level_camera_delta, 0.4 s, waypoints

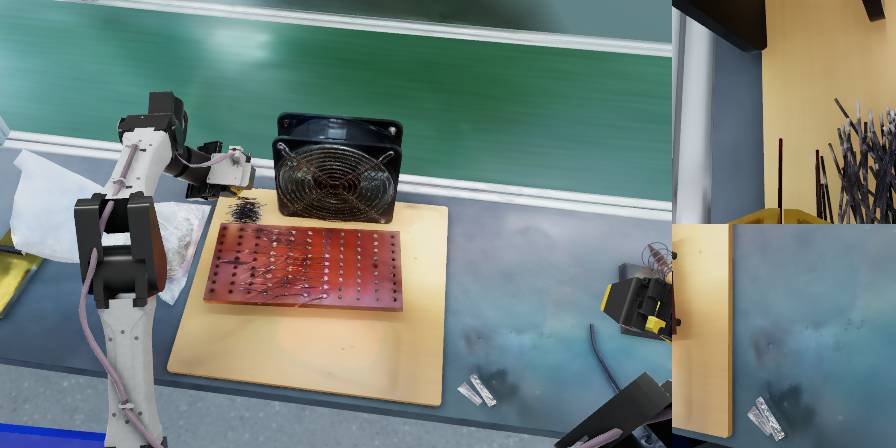R 390 742 346, -39 76 52, 85 52 -12, 94. L -178 921 690, 63 75 20, -14 36 -92, 0. Camera 968, 0 84 55, 100 0 0

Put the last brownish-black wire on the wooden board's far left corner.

R500500501500499499500 L500522497495500500500
